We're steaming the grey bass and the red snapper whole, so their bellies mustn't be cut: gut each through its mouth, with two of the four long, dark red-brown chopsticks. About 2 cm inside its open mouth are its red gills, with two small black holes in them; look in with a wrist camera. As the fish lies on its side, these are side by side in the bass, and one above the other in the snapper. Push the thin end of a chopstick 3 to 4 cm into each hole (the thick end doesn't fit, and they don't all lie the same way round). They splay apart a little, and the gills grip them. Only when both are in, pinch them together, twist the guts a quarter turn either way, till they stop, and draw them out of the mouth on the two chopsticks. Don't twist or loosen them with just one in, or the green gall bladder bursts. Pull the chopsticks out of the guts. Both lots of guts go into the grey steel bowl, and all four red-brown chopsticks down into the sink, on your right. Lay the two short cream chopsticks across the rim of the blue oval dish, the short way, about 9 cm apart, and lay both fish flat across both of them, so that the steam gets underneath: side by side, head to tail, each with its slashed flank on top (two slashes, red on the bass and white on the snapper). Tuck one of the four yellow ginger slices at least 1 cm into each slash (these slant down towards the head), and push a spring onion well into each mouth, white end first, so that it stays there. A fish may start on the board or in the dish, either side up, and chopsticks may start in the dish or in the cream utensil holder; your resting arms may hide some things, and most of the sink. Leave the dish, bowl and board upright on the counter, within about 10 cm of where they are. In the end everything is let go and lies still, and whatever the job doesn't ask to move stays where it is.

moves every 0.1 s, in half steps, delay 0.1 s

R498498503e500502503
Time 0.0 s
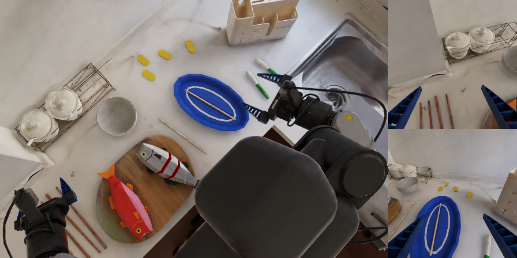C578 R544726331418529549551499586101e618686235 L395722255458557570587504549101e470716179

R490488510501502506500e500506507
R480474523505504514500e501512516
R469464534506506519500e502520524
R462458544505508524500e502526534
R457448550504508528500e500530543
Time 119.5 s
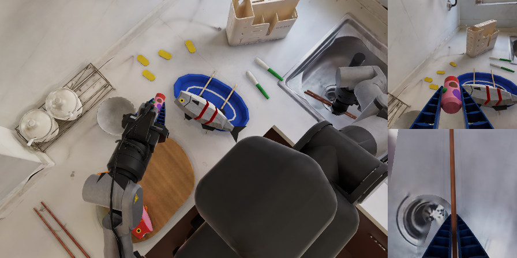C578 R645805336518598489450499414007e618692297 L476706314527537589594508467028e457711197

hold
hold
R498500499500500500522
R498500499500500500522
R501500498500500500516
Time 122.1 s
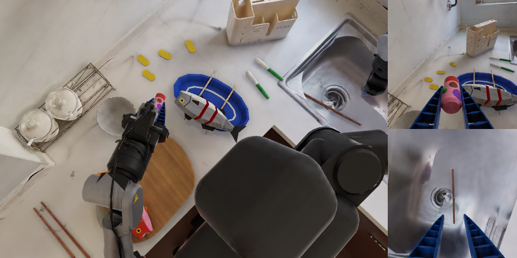C578 R645745336517598490450500414034e638652283 L476706314527538589594508468028e457711198

L432578521477482498490e490492517
L404606521467476498490e485488524
L392620514463472500490e482484527
L388618503463472500490e481484526
L397608490467474500490e482484524
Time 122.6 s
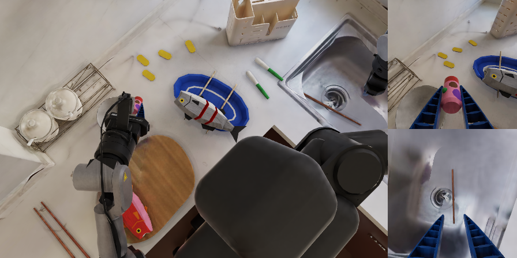C578 R645745336517598490450500414034e638652283 L452732318509561579599500488028e454709203

L415584486473476502490e487486518
L448552489482486501490e492492514
L481520496493496500490e495496506
L494504498
hold
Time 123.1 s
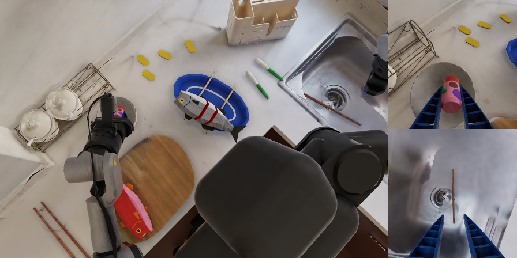C578 R645745336517598490450500414034e638652283 L441743316501571571600500499028e452706206

L497502498
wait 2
L498518499
L497534500
L500546497
L500546497
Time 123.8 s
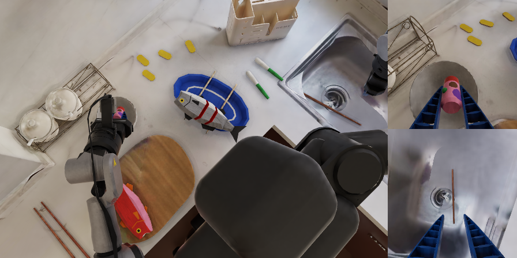C578 R645745336517598490450500414034e638652283 L440748317500570571600500499028e453707205

L501546498
L501546498
L501528498498500499514
L502512497498500499513
L503504500500500500509
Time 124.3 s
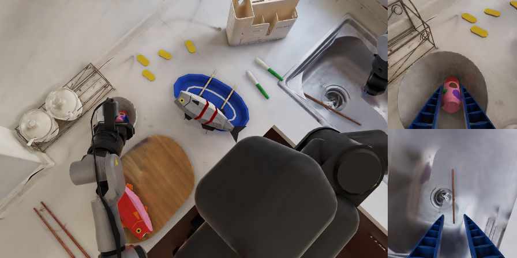C578 R645745336517598490450500414034e638652283 L439755316500571571600500499039e455708205

L503502500
L504504498
L504504498
L504458498
L504412501
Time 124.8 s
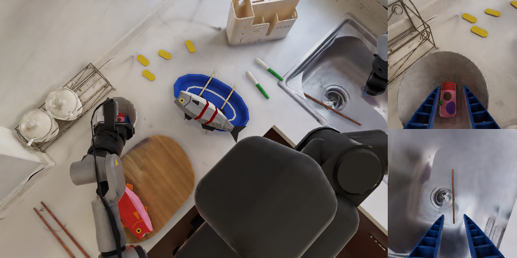C578 R645745336517598490450500414034e638652283 L440754315501572570600499500040e454707205

L498384506502500501540
L498386503502500501540
L498430503502502501540
L498476503502502501526e486488502
L500502500499500502514
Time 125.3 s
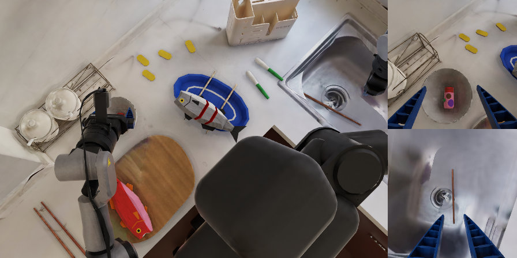C578 R645745336517598490450500414034e638652283 L440733316501571571600500499095e448703208

hold
hold
hold
hold
L503498500502502501500e498500499
L509494502500508507500e493494500
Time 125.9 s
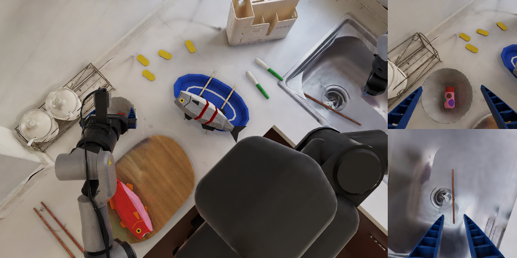C578 R645745336517598490450500414034e638652283 L440733316500571571600501499099e447702207

L516488502499518514500e486488502
L525480504500530523500e480480503
L529480502500538530500e473474502
L535480496498544536500e469466502
L539482492496550539500e465460504
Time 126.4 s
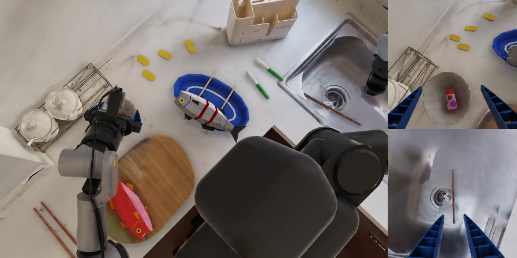C578 R645745336517598490450500414034e638652283 L446729317504572569593522471099e442696208

L542486484495556544500e463452502
L541492476494560545500e463448500
L538500466490564547500e461442498
L529506454488564549500e462438497
L522512444487566548500e464434491
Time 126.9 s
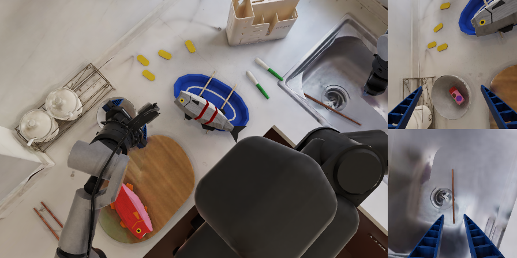C578 R645745336517598490450500414034e638652283 L456728309509580560547549427099e433683207

L516518432484566545500e467432488
L505522424482566544500e471430486
L495524414479564542500e474428481
L487524408477560538500e478428479
L480522403476558532500e484430475
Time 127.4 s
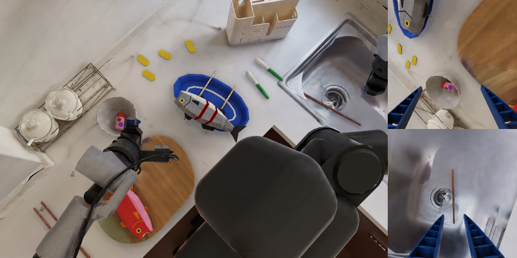C578 R645745336517598490450500414034e638652283 L457734289506592539477539411099e426666203

L478518399475554526500e486434472
L476514399474548521500e492436471
L476510402475544516500e494442471
L476506405478540513500e498446469
L480504410480536510500e501452468
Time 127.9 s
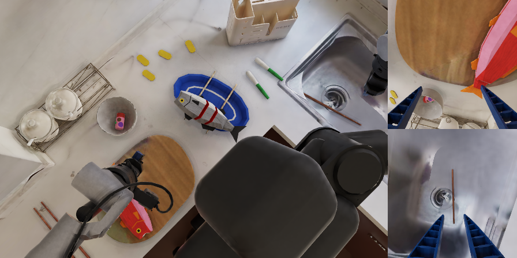C578 R645745336517598490450500414034e638652283 L452738263501599516434513426099e424651196

L484502418482530507500e502458471
L491500428484524505500e504466475
L494498438486520502500e504472478
L496496452490516500500e503478480
L496498465493512500500e504484485
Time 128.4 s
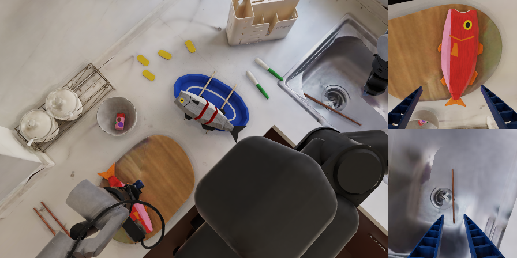C578 R645745336517598490450500414034e638652283 L449738246500600502419501442099e424642190

L500498480496508499500e503492492
L500498493e500498497
hold
hold
hold
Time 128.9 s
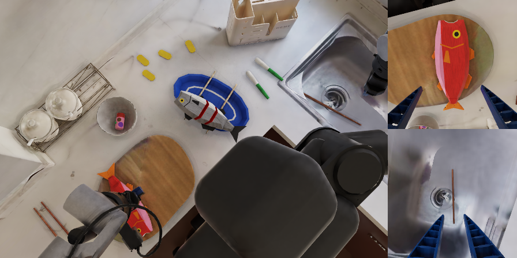C578 R645745336517598490450500414034e638653284 L449737243500600500417500444099e425640188

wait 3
R492504501e499502504
R471514506498500503500e496510515
R442526514496500509500e493518530
R412532521493500512500e488526543
R390534523493498512500e482528554
R372532527492496514500e475528564
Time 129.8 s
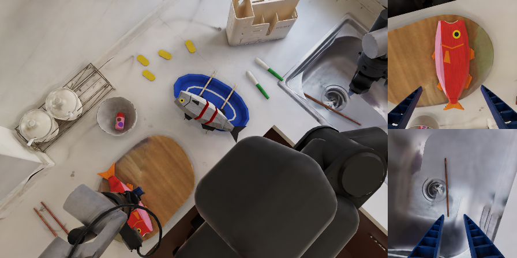C578 R629751339511598485449492414034e635656292 L449737243500600500417500444099e425640188

R364526525490496513500e469526572
R362514527491496508500e461520576
R368500526492496507500e455510576
R377488528495496504500e451500576
R392476527497498498500e449490572
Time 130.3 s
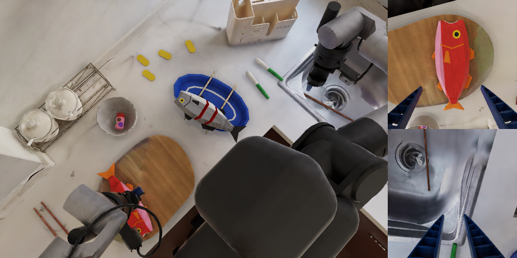C578 R596754344504597477450482415034e626659309 L449737243500600500417500444099e425640188

R408466529499500492500e448478566
R424456531503502490500e448470559
R442450534506506489500e454462548
R459448532507508488500e460458537
R472446531510510487500e466456529
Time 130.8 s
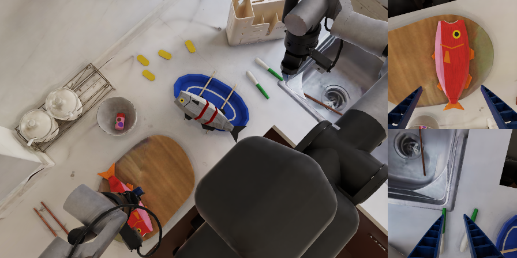C578 R579743351512597477444488418034e615653322 L449737243500600500417500444099e425640188

R480448530510512487500e473458520
R488454526508512489500e479462514
R493460522509510492500e487468508
R497468518506508495500e493474502
R498482509504506498500e497484500
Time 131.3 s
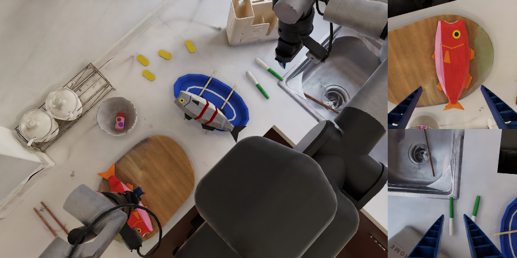C578 R577733356519597482436499424034e609644326 L449737243500600500417500444099e425640188

R501492506e500492500
hold
hold
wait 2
R501538506e498526503
R503626510500504503500e490582510
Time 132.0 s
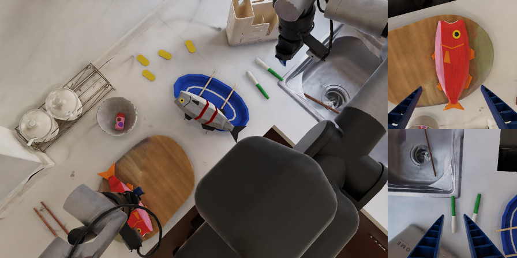C578 R577734357519597483434500425034e608647327 L449737243500600500417500444099e425640188

R501692498499500502500e476624512
R499664482497496498500e472604507
R494574485e483548502
R496514499
R499500504
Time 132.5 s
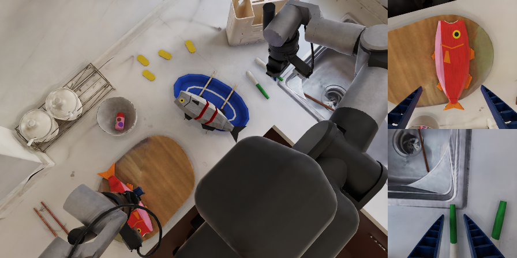C578 R577763356519597483435499424034e605663328 L449737243500600500417500444099e425640188

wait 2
R499502502
R499504502
R499506502
R500506503
R499506502
R500506500
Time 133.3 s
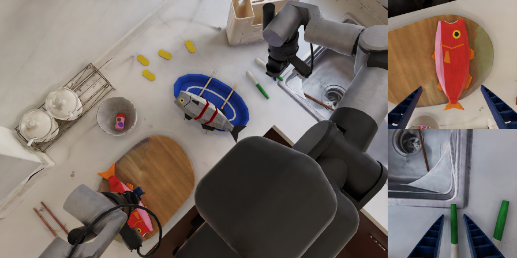C578 R577764357519597483435500424034e605664328 L449737243500600500417500444099e425640188

R500506500
R500506500
R500500500
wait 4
R500498500
R500498500500500500494
R500498500500500500494
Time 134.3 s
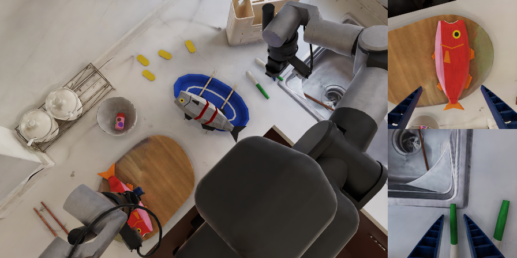C578 R577765357519597483435500424032e605664328 L449737243500600500417500444099e425640188

R500500500500500500488
R500500500500500500488
R500500500500500500488
R500500500500500500489
R500500500500500500491
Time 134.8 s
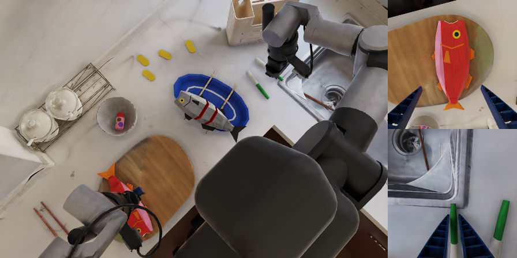C578 R577765357519597483435500424012e605664328 L449737243500600500417500444099e425640188

R500500500500500500493
R500500500500500500495
R500500500500500500495
R500460500500500500504
R500420500
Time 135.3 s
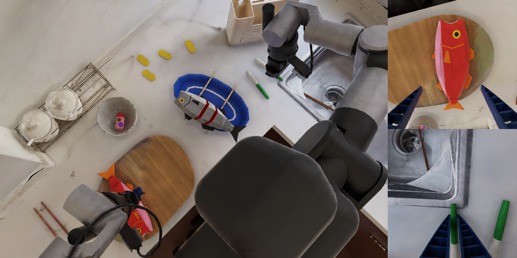C578 R577762356519597483435499424011e605662328 L449737243500600500417500444099e425640188

R502442504
R502482501
hold
hold
hold
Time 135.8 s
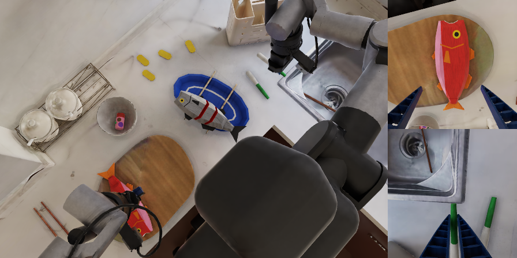C578 R577755357519597484435500424011e605658329 L449737243500600500417500444099e425640188

R482500501499494504500e496504502
R424500508500478520500e484516508
R349496511502456537500e466528515
R289480511506438549500e448536523
R256456505511426556500e432534527
R252434494516424555500e425528526
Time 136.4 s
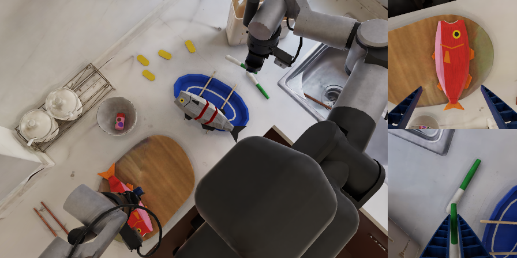C578 R538751358493599489476488404011e597662332 L449737243500600500417500444099e425640188

R273424482518430549500e423520522
R318426476517442540500e435510516
R387448480511464526500e457504510
R454476491506486509500e482500504
R488494499
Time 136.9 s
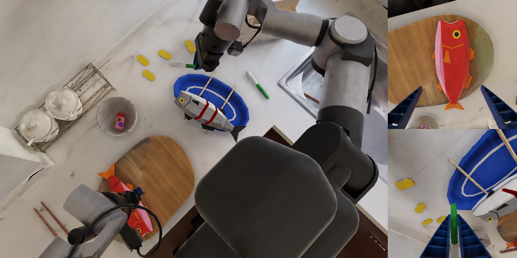C578 R501737354469595492520498402011e584666336 L449737243500600500417500444099e425640188

hold
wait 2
R497502500e497500500
R490502500502492501500e492502501
R480504497505484504500e485502504
R468504493508476506500e478500503
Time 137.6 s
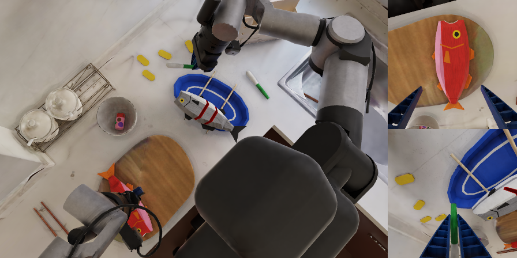C578 R499738353468594492526501403011e582666336 L449737243500600500417500444099e425640188

R460506493511468506500e471500506
R452508494512464507500e464498505
R446508492517458508500e458496506
R443506492520454507500e455494504
R440504493522450507500e450492503
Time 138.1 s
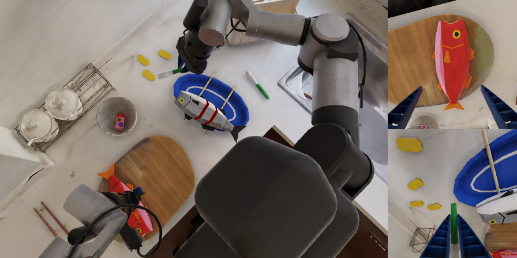C578 R487740351465594493559515420011e573665337 L449737243500600500417500444099e425640188

R438502496525448506500e448488503
R438502499528446506500e446484502
R440498503529444504500e446482499
R442496504530446503500e447480498
R441492508532448504500e448478496
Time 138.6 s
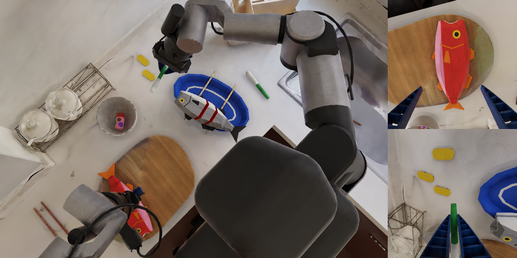C578 R472741351464593499588534465011e560662337 L449737243500600500417500444099e425640188

R446488512533448502500e452476494
R451486516534452501500e455476494
R454484515532456501500e459476492
R459482514528460499500e462476491
R465482516526466499500e467478490
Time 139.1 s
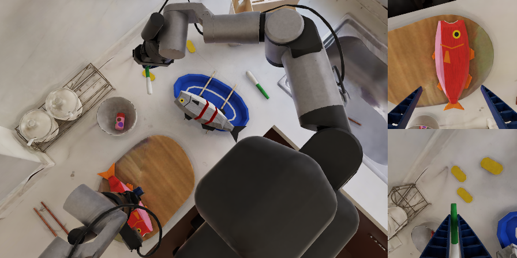C578 R460738355462592509592537516011e550657336 L449737243500600500417500444099e425640188

R470484513520472500500e475482494
R480488513516482499500e482488494
R487490508510490500500e488492496
R493496502e494496498
hold
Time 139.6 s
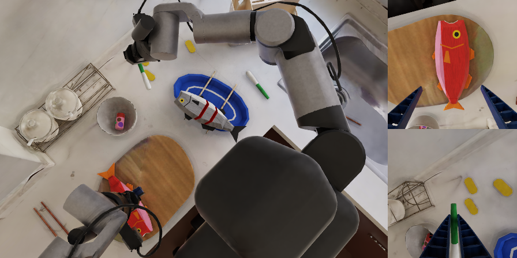C578 R456735357460591514588533535011e545653334 L449737243500600500417500444099e425640188

hold
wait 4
R502504497501496498500e498500499
R506516492505484494500e492504497
R510530483511470486500e485508494
R515542476514462481500e480510490
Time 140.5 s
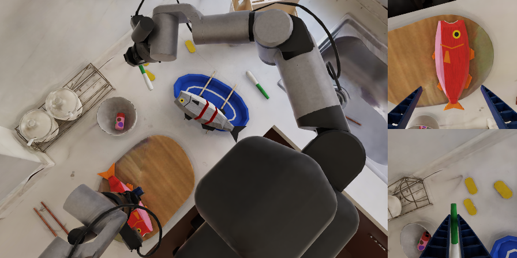C578 R457738355463592514584527546011e543654334 L449737243500600500417500444099e425640188

R520548473516454479500e480512490
R524550475515450476500e480512490
R524548478515450476500e478512489
R523540480513456480500e483510490
R519530484509466484500e488506493
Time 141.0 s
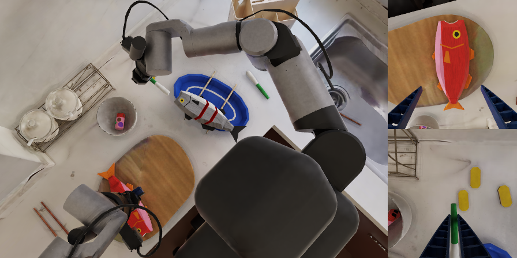C578 R462749349474596513561506579011e539656331 L449737243500600500417500444099e425640188

R512518491506478492500e492504497
R505508496502492497500e497500498
hold
hold
hold
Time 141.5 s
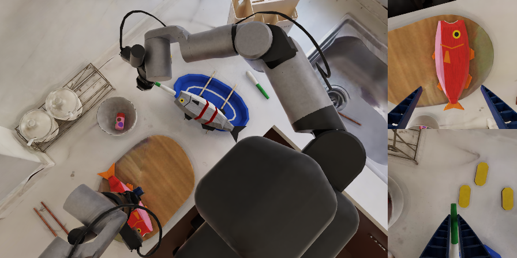C578 R464753348478597513551500586012e537657331 L449737243500600500417500444099e425640188

hold
R506504495
R514506491500504500500
R523506490
R525502486
R516500492
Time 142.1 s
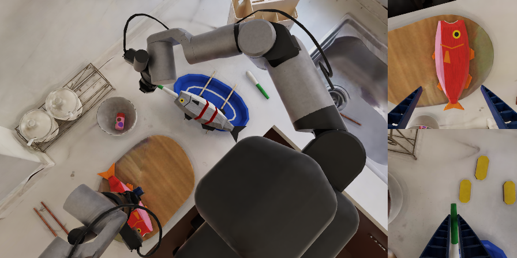C578 R467754345478597513552500585012e540656332 L449737243500600500417500444099e425640188

R516500492
R521500488
R519500492
R516498492
R519498492
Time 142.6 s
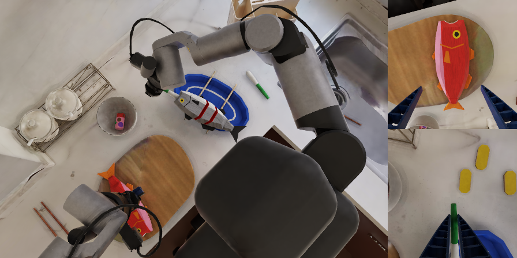C578 R471754343478597513552500585012e543654334 L449737243500600500417500444099e425640188

R517500490
R516500492
R516500492
R515500494
R512500494
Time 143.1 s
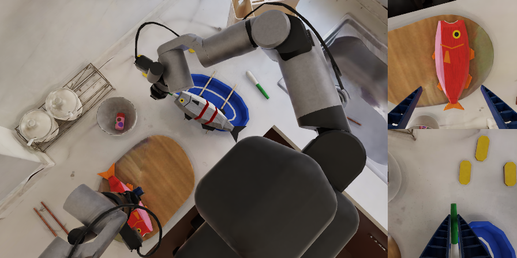C578 R475754340478597513552500585012e547653335 L449737243500600500417500444099e425640188

R512500494
R511498496
R511498496
R510500497
R510500497
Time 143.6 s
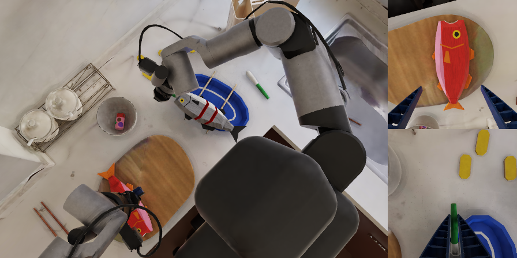C578 R478754339478597513552500585012e548652336 L449737243500600500417500444099e425640188

R508500496
R507500498
R507500498
R508500499
R508500499
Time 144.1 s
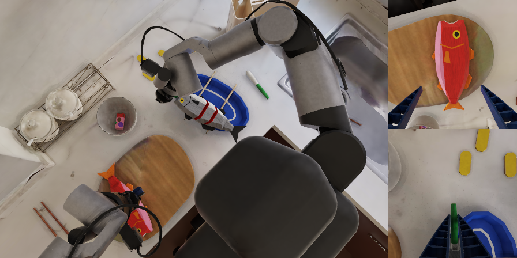C578 R479753338478597513552500585012e550652336 L449737243500600500417500444099e425640188

R508500499
R507500498
R507502498
R507502498
R510500497
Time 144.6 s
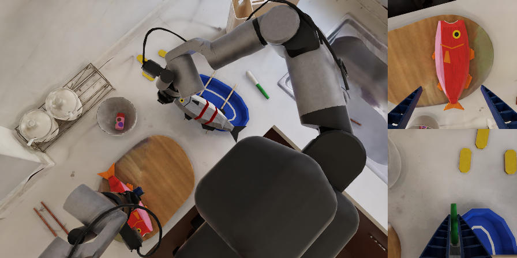C578 R481753337478597513552500585012e551652336 L449737243500600500417500444099e425640188

R510500497
R507502500e509508502
R504502501e506510502
hold
hold
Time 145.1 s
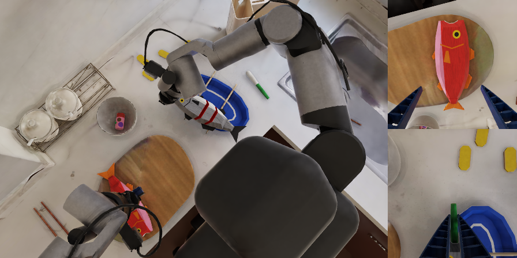C578 R481753336478597513552500585012e552652337 L449737243500600500417500444099e425640188

hold
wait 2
R502500501500500500517
R500500500500500500517
R500500500500500500511
hold
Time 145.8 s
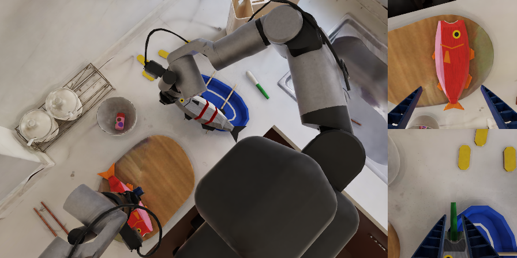C578 R482753336478597514552500585027e553651337 L449737243500600500417500444099e425640188

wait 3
R500466500
R500432500
R493412502
R494414501
R494414501502500501515
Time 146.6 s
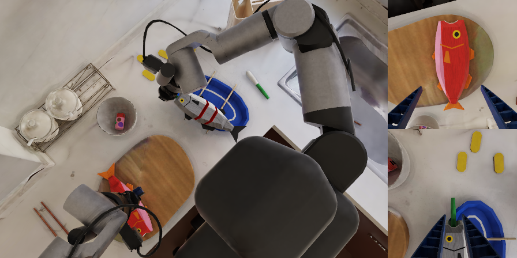C578 R483739336479597513552500585027e555645337 L449737243500600500417500444099e425640188

R493414502502500501515
R493446502500500503508
R496480502
hold
hold
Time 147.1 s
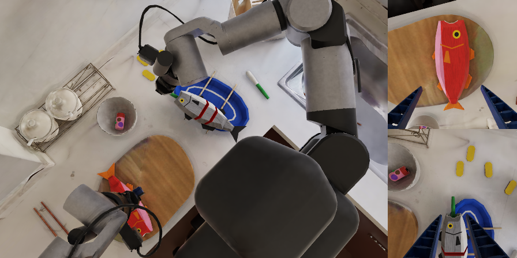C578 R482728336478597514552500585042e558640337 L449737243500600500417500444099e425640188

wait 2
R500502513502504501500e503502500
R504508551507516508500e516508505
R517516598512532514500e534516508
R534522631518544516500e548522509
R552522647521548518500e554524508
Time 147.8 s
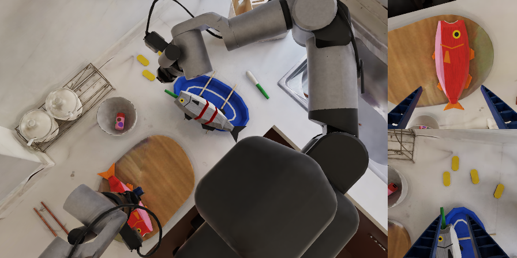C578 R484730354473592528569498573042e563641338 L449737243500600500417500444099e425640188

R565520644521544518500e559522504
R572516631520540517500e556518502
R564510601516530512500e544514501
R544506561510518507500e528508499
R518504523505506504500e511504498
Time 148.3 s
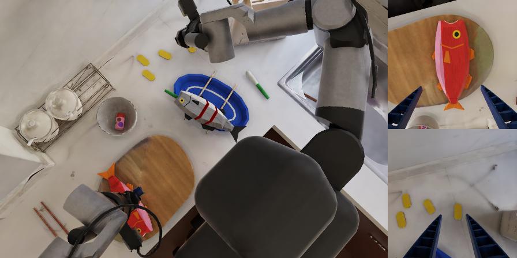C578 R498733383473582550588500548042e574645339 L449737243500600500417500444099e425640188

R505502504
hold
hold
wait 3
R498536509500502500500e486522502
R495618516500504500500e462572501
